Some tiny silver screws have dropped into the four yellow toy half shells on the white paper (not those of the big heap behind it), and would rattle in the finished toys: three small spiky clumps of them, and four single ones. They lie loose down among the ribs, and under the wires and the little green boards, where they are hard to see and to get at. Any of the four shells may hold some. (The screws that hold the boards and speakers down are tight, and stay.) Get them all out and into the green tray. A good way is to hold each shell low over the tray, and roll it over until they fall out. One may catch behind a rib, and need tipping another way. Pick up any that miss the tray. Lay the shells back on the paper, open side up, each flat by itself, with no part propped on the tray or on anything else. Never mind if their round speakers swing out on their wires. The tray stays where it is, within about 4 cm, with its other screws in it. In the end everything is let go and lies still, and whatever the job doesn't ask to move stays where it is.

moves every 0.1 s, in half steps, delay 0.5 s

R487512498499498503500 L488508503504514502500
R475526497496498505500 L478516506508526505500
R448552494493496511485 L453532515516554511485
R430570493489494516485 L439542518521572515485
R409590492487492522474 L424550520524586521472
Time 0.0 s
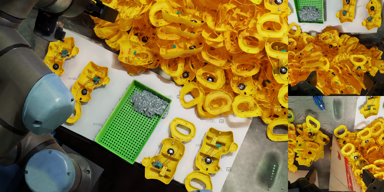C572 R607643278526587542415500552087 L474646354524587542412501548088

R439560495491494512487 L444538515518564515486
R433568494490494515488 L444538515518566515487
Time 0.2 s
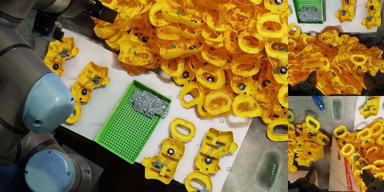C572 R606644278525587541414500552087 L473647354525587542415500552088

R462540495495498508500 L459530513513550511500
R433568494490494515487 L442540516518566515486
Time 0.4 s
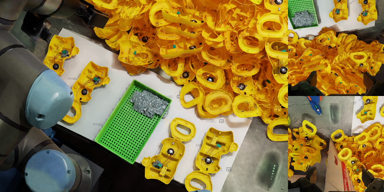C572 R601649277521589539414498551079 L468650355530586542425494566080

R460538496495498508487 L458530511513548511486
R431566495490494515488 L441540515518566515487
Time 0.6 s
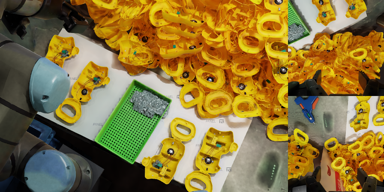C572 R593657277515592536413495549065 L462654357535585539446484582065

R462538495494498509500 L461526512515548510500
R432568492490494515486 L440538517520566514486
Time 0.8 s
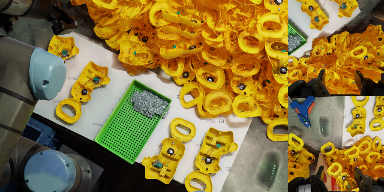C572 R589662276511593534412493547059 L457657358539584537463478590059

R462540495494496509487 L458526511515548510486
R430568493490494515489 L438538517519568516487
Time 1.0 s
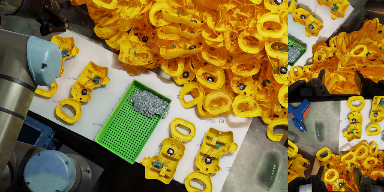C572 R584667276507594532412491546052 L453661360542584534481472594051

R462538495494496509500 L461524512513548511500
R432568492490494515488 L439538518519568516490
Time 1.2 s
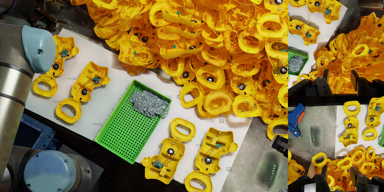C572 R579671275503595530412488546046 L448664361544584530499467594045

R463538497494496509487 L461526512513546511490
R433568494490494515489 L436542518521570515490
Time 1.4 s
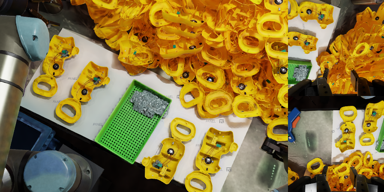C572 R574676275499596528412486545038 L444667362546585526518462591038

R463538497495498508500 L460526510512546509500
R433568494490494515500 L433542517521574515500
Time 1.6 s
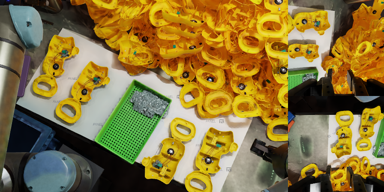C572 R569681274495597525411484543032 L439670363547585522536459584031

R424576494489494516500 L424548520525586518500
R396610490484490524500 L406560526531604524500
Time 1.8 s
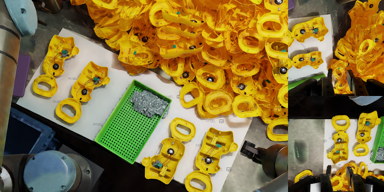C572 R564686274491597523411482542026 L434673364547586518552456573026

R399610491486492523500 L416556523527594521500
R415606495488492519500 L440540517519566516500
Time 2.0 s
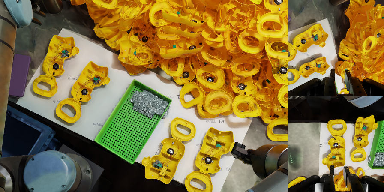C572 R560691273487597520411479542020 L430676366547587513566455560021

R429598498492494514500 L454528513513548511500
R456576501495498508500 L479512508506522506500
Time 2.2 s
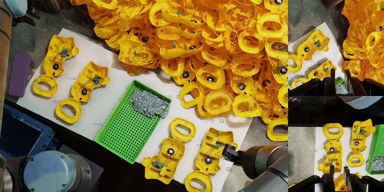C572 R554696273483597518412477541020 L424680367545589509579455541021

R471558501 L490504503503510501500
R489530502
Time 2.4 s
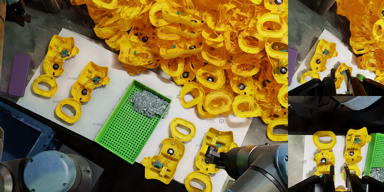C572 R545706272475596512412472540020 L416685369541591503591459508021

R496512500
R500500500
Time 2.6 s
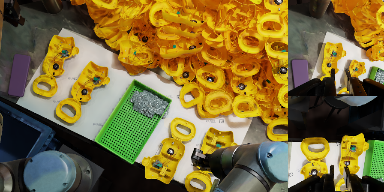C572 R537716272469595508413469538020 L410689370537593500592464487021

hold
hold
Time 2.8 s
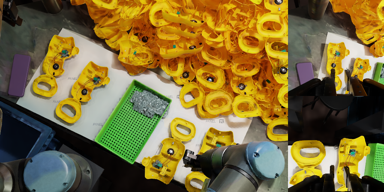C572 R533723272467594507414467538020 L408690371535594500592466480021

hold
hold
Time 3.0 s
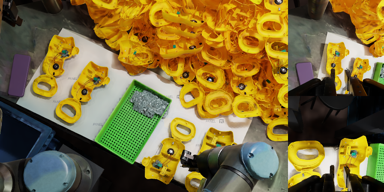C572 R532726272467594506414467539020 L408690371536593500591465480021

R493512500
R487526501
R475554501
R469570502500502500500
R469574502
R474564504
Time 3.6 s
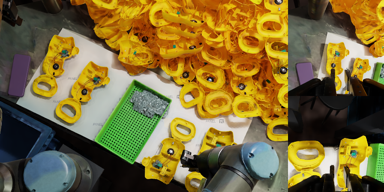C572 R532726272467594507414467539020 L408690371536593500591465480021

R483546503
R489532502
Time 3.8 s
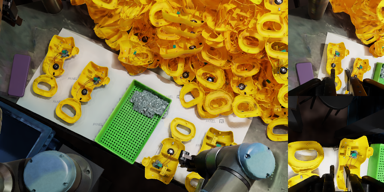C572 R531729272467594507414467539020 L408690371536593500591465480021

R496514500500500500479
R497506499500500500479
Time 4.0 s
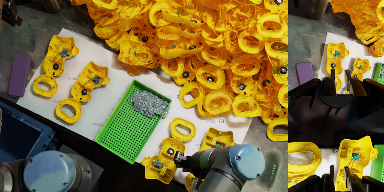C572 R528735272467594507414467539020 L408690371536593500591465480021

R499500498500500500481
R499498498500500500495
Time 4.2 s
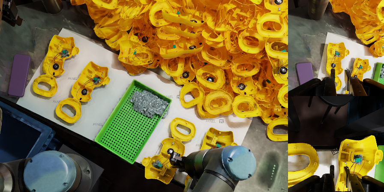C572 R526741273467594507414467539020 L408690371536593500591465480021

R499500498500500500495
hold
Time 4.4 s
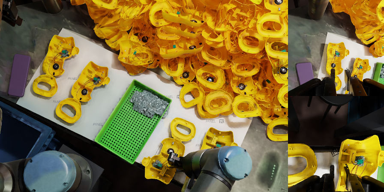C572 R525743273467594507414467539019 L408690371536593500591465480021

hold
hold
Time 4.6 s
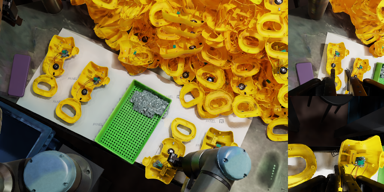C572 R525743273467594507414467539004 L408690371536593500591465480021

hold
R501482502
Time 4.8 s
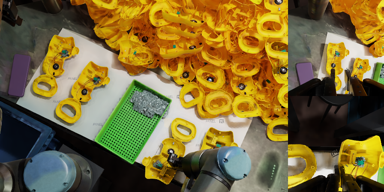C572 R525743273467594507414467539004 L408690371536593500591465480021

R501466502502500496496
R502432508508500490496
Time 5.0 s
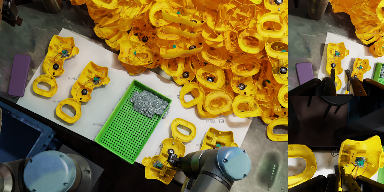C572 R525743273467594507414467539004 L408690371536593500591465480021

R500412512512500486496
R491408555529496478496
R480424591542494472496
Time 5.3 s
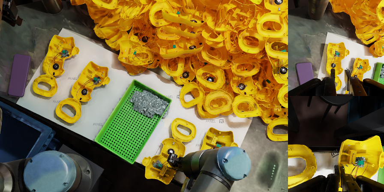C572 R524743273467594507414467539004 L408690371536593500591465480021

R469452619551490472496
R470470621547490474496
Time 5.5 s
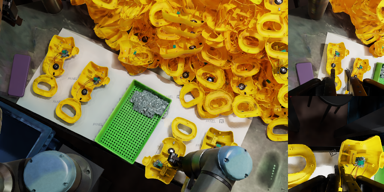C572 R525740273468595508414468539004 L408690371536593500591465480021

R472484601535494472496
R477484582523500468496
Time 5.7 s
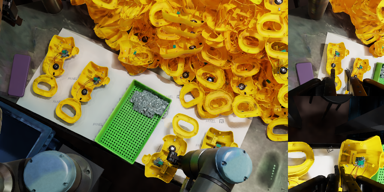C572 R525731275473596513412470537004 L408690371536593500591465480021

R483482545504510465496
R489482521491516466496
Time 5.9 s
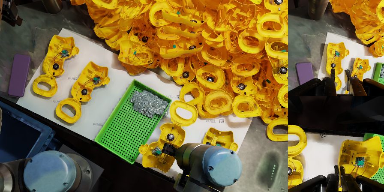C572 R522725284482595526409474531004 L408690371536593500591465480021

R492480498480520467496
R492482495478518467496
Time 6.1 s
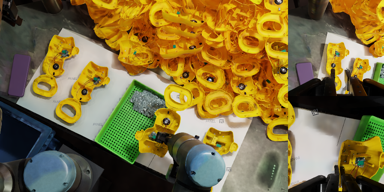C572 R520722295488591539406478525004 L408690371536593500591465480021

R491482496476518468496
R490482499478518467496
